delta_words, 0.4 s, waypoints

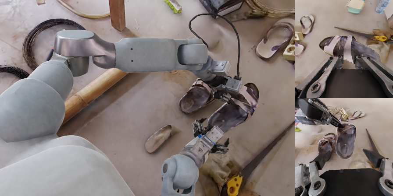R 252 1034 203, 54 64 54, 71 0 -71, 101. L 323 1024 298, 63 71 -31, -44 0 -90, 21. Camera 1202, 0 96 29, 100 0 0

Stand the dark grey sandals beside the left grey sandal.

R right 39 down 51 away 42 tipaway 0 L tipaway 0 close 21
